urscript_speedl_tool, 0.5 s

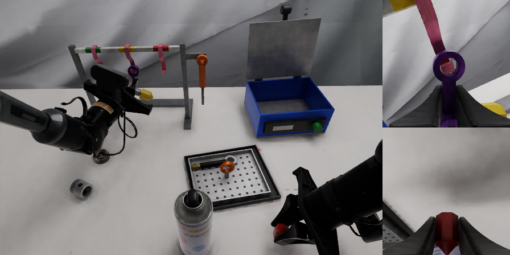R 134 429 196, -51 86 3, -7 0 -100, 21. L -171 348 554, 24 6 97, 91 33 -24, 13. Camera 480, -3 68 73, 100 5 0

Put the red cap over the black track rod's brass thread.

speedl(in_tool([0.000, 0.001, 0.000, 0.00, 0.00, 0.00]), a=5) # right
rq_move(226) # right
speedl(in_tool([-0.005, 0.003, 0.002, 0.00, 0.00, -0.01]), a=5) # left
rq_move(254) # left
